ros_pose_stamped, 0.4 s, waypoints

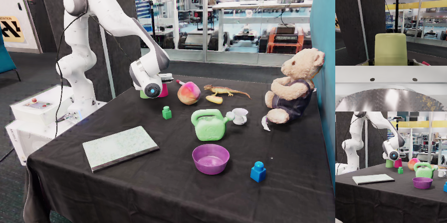R 368 144 110, -51 85 -12, 86 51 0, 71. Camera 1005 -912 538, -42 78 -46, 90 44 -7
pose: {position: {x: 0.3680, y: 0.1438, z: 0.1100}, orientation: {x: -0.369, y: -0.649, z: -0.329, w: 0.578}}
gripper: {position: 0.0708}

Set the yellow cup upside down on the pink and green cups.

pose: {position: {x: 0.3674, y: 0.1417, z: 0.1126}, orientation: {x: -0.369, y: -0.645, z: -0.332, w: 0.580}}
gripper: {position: 0.0659}
